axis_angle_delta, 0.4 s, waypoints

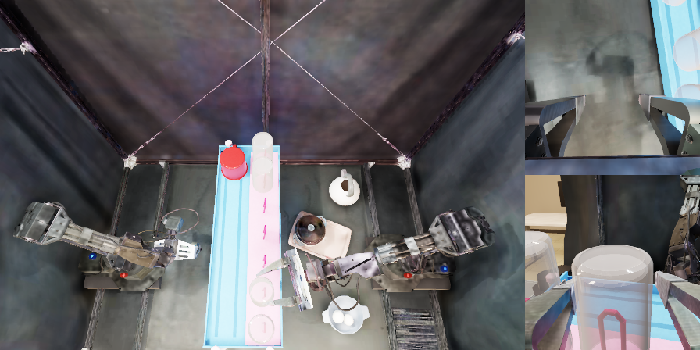R -123 2 369, -25 96 13, 97 25 2, 62. L 44 273 83, 36 -28 -89, -17 -96 23, 62. Camera -208 -7 1213, 43 2 -90, 1 -100 -1

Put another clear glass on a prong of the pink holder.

right position: 0.4 -2.6 3.8; rotation: -1.00 -0.03 0.08 0.4; gripper: 6.3
left position: 0.0 0.0 0.0; rotation: -0.22 -0.26 -0.94 0.1
